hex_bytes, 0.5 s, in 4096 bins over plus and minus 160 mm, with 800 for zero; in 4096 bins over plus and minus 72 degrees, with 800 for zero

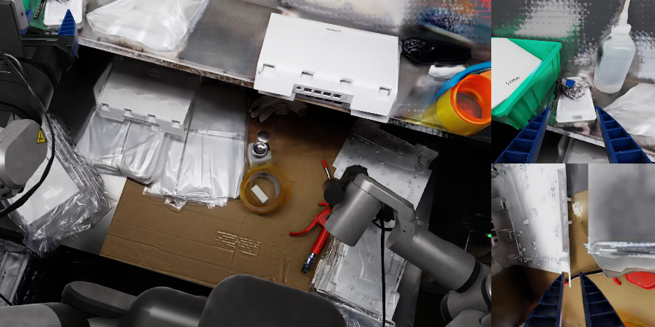R 246 991 223, 19 92 34, -44 39 -81, 21. L -335 607 428, -1 32 95, 100 0 1, 62. Camera 1062, 0 96 27, 100 0 0

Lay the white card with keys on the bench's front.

7138225537FC7F7808A06800800800800800800658
